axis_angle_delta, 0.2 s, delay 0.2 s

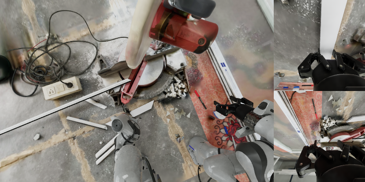R 359 -303 396, 49 2 -87, -7 100 -2, 88. L 370 222 26, 5 -20 -98, 97 22 1, 54. Camera 440 156 1068, 11 -3 -99, -23 -97 0

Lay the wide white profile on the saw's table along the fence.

right position: 4.8 3.8 8.6; rotation: -0.42 -0.40 0.81 15.8
left position: -0.2 -1.1 11.4; rotation: 0.17 -0.98 -0.12 5.9; gripper: 1.4
